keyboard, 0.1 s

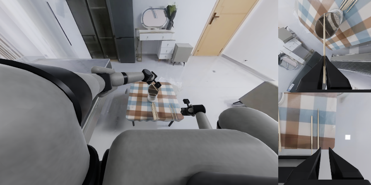R 413 675 374, 0 90 43, 100 0 0, 22. L 100 459 583, 10 81 57, -73 45 -51, 5. Base. Camera 772, -1 73 69, 100 1 0

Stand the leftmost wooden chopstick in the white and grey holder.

L> d4 r2 w9 i1 e3 j2 x5
